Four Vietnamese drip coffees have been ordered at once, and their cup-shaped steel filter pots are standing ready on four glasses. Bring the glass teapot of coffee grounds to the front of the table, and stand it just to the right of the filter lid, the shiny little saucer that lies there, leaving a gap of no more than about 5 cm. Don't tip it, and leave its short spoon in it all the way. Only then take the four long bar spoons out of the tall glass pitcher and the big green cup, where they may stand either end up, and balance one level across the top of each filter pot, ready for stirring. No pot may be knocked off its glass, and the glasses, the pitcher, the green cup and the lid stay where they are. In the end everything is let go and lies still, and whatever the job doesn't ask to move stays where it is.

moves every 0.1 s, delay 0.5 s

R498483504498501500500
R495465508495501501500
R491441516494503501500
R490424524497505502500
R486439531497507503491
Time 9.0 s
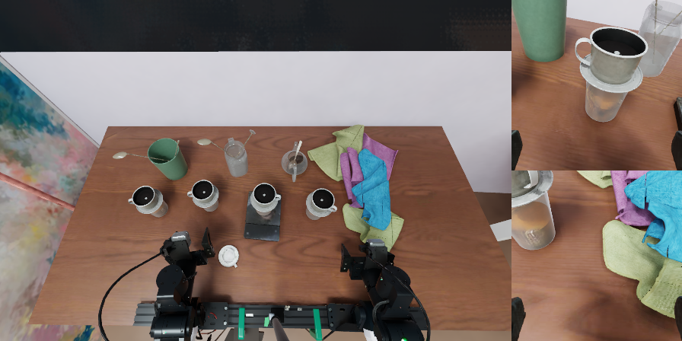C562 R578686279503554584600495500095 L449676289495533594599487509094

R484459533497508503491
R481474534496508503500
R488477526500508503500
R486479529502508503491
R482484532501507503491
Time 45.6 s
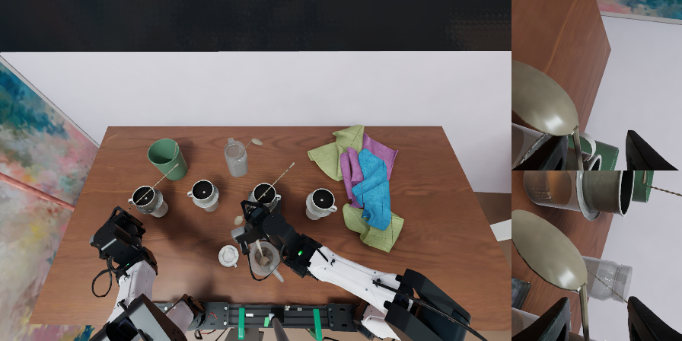C562 R490671307438539568472408527037 L389675306444537574471408525037

R499470513490516521500 L514483511489511521500
R495460517492517525500 L512481512489511523500
R495463518492517525500 L510478514490511524500
R495470518491517525500 L509475514490511525500
R495478518490517525500 L509473516491511526500
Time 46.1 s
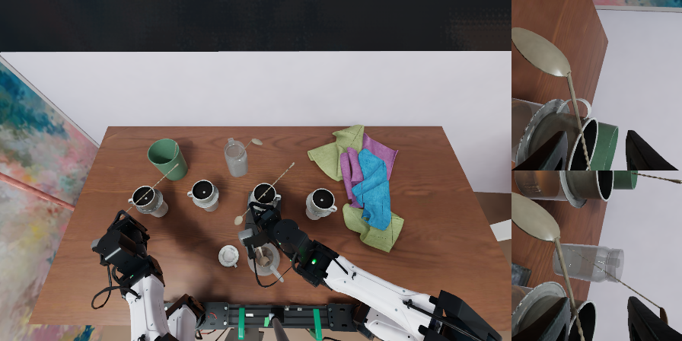C562 R496664304441537572482407533037 L398669302446536576479407529037

R495482518491517525500 L508471517492512527500
R495483518492517526500 L508471518492512527500
R495484518493517526500 L508472518493512527500
R495486518493517526500 L509474519493512527500
R495487518493517527500 L509478519492511527500
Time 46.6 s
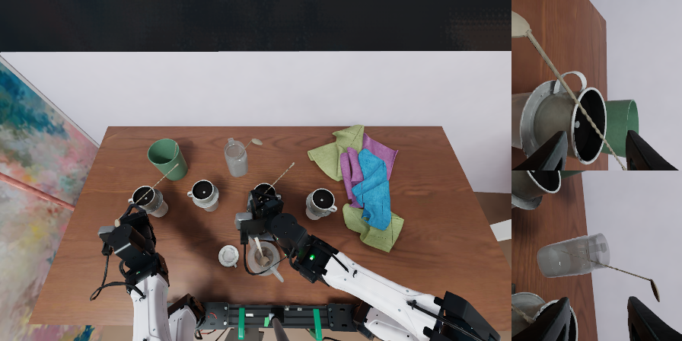C562 R496654310447530580514410542037 L404668306450535579506410544037

R496487518494516527500 L509478520492511527500
R496487517494516527500 L508478519493511527500
R496488517494516527500 L508477519493511527500
R495488518495517528500 L509478519493511526500
R495489517495517528500 L510478520494511526500
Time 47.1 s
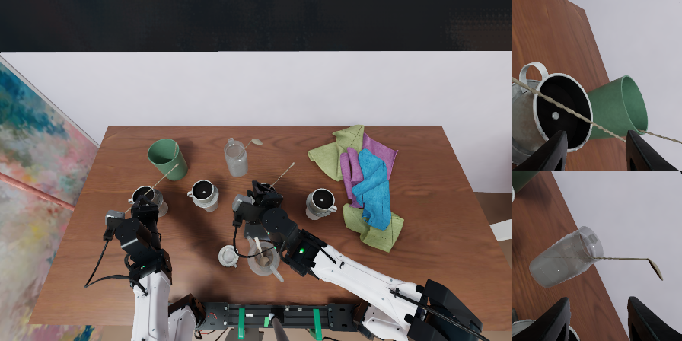C562 R495652316458525587546423544037 L410665311455531584538422549037

R495490517496517528500 L510478520494512527500
R496491517496516528500 L510479520494512527500
R496492517496516528500 L510479521494512527500
R496493517497516529500 L511479521495512527500
R497494517497516529500 L512480521495512527500
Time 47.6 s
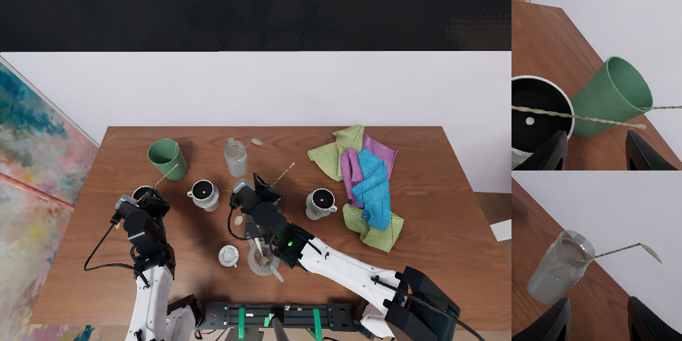C562 R494652323469521593573443537038 L415664317460529587565442549037

R498497517497516528500 L512480521495512527500
R498498517498516528500 L512480521495512526500
R498498517498517528500 L511480521496512526500
R499499517498517528500 L512480521496512527500
R500499518499517528500 L513481522496512527500
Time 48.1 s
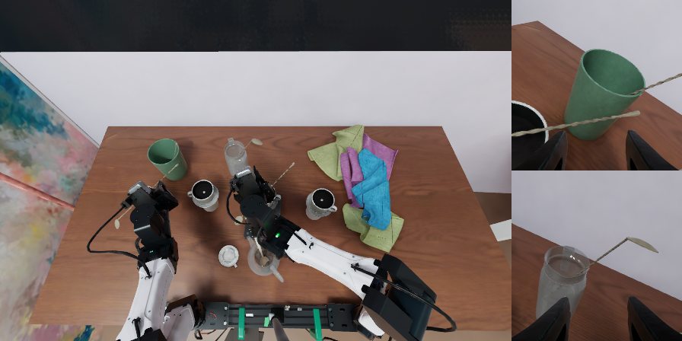C562 R493652330482518597593470523038 L420664323466527590585468542037

R500498517500517528500 L513481521496512526500
R500498513500513521500 L508481517498509520500
R500497511500511519500 L507481515499509518500
R500497511500510518500 L508483515499508516500
R500497512501510517500 L509484515499508515500
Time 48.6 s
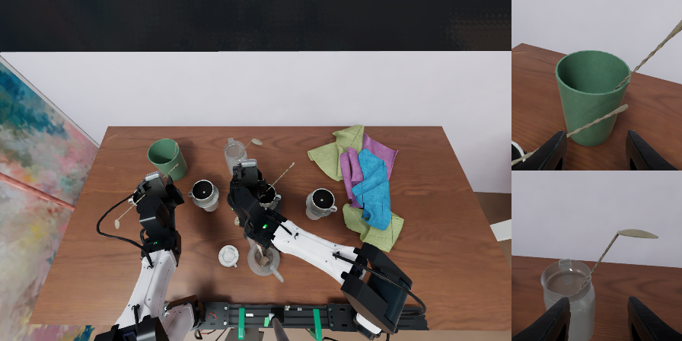C562 R492653336495518598600500505038 L425663328472527592595497530037

R501498511501509515500 L508484514499507513500
R502499510501509513500 L506484513499507512500
R501498510500509513500 L507485513499507512500
R501498511500509513500 L508485513499507512500
R501498510501508512500 L508486512500507511500
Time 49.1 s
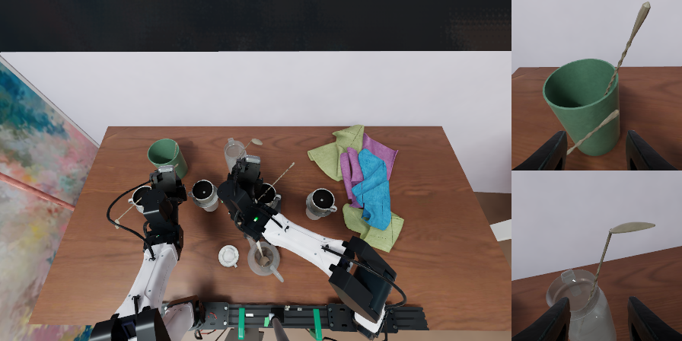C562 R490654339504520598597522492038 L428662332476527593596520519037

R501497508502506509500 L505485510501505508500
R502498506502505506500 L503485509502504505500
R502497505501504503500 L503484508503503503500
R501497504501503502500 L503484508503503502500
R501497504501503502500 L503485508503503502500
